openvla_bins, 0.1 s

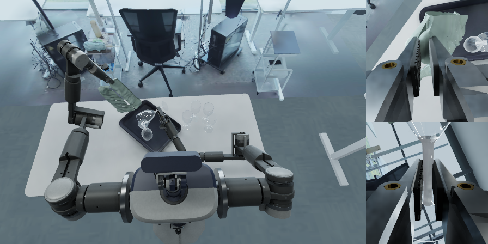R -151 -76 1205, -50 -85 16, 37 -38 -85, 8. L -389 -222 1046, 14 16 98, 71 67 -21, 8. Camera 1313, 0 -48 -88

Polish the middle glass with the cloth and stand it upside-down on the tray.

118 114 124 137 137 123 0 128 128 128 128 128 128 0
